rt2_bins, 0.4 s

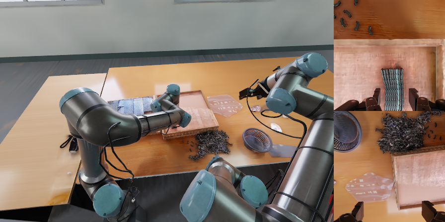R 375 -365 412, 46 4 -89, 0 100 4, 87. L 483 -1 87, 0 -1 -100, -11 99 -1, 48. Camera -118 69 925, 64 -3 -76, -6 -100 -1

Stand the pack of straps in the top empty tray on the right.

0 128 128 128 128 128 128 1 128 128 143 128 128 128 117
